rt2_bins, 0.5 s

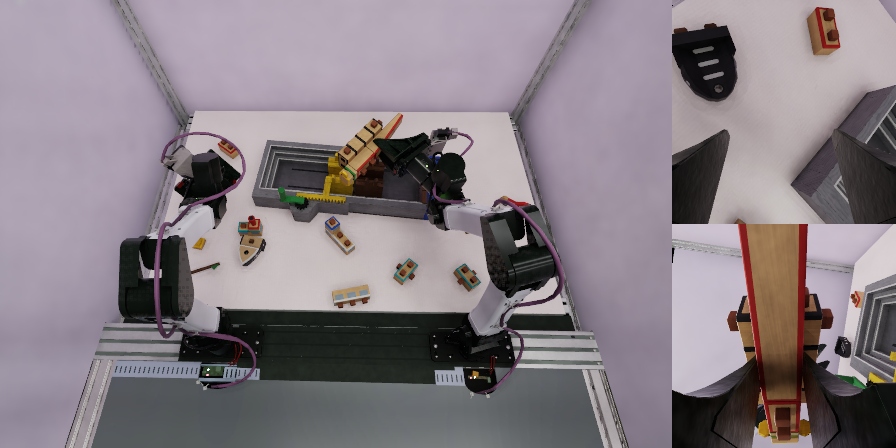R 433 -79 245, 76 64 13, 18 -1 -98, 31. L 412 365 115, 77 41 -49, 61 -70 37, 86. Camera -168 6 935, 48 2 -88, 2 -100 -2

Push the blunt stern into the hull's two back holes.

0 128 128 128 128 128 127 255 138 166 102 173 137 170 4
